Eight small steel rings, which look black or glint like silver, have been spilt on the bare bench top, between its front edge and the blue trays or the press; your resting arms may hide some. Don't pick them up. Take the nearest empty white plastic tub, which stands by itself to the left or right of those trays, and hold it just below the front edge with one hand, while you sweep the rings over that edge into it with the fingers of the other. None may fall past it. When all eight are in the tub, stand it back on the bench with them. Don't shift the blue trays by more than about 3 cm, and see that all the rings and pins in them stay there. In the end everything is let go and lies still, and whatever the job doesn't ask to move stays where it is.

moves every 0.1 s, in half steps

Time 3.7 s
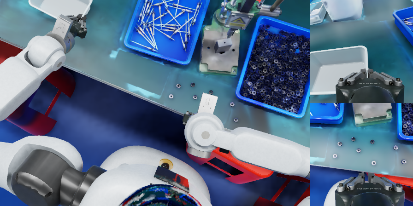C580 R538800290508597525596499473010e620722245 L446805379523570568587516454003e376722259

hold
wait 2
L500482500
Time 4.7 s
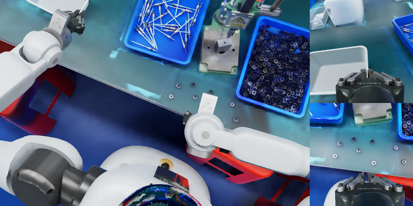C580 R538800290508597525596499473010e620722245 L446796379523570567587516454003e373714261

hold
hold
L498498477
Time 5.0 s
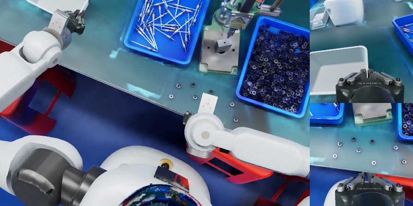C580 R538800290508597525596499473010e620722245 L445796378523570568587516454003e373714260

L493498452
Re508462521 L490502418e483466440
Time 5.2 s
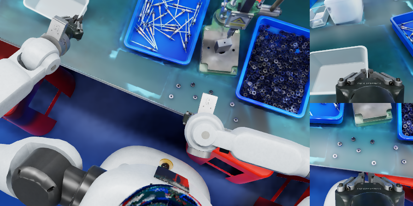C580 R537800290508597524596499473010e620721246 L444796372522570568588516454003e372712255

Re506450528 L488498400499502498497e480456421
R504498505 L490500379
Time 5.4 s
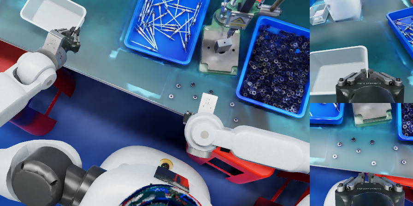C580 R538799290508597525596499473010e620718248 L442796361523570568587516454003e370708246

L489498373499504498497
Re504450527 L490498370
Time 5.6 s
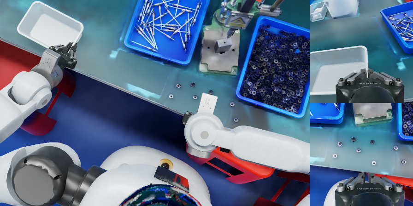C580 R537800290507597524596499473010e620716249 L440796348524570567587516453003e370703233

Re504434536 L486496372498502496497
R507498506 L487498369
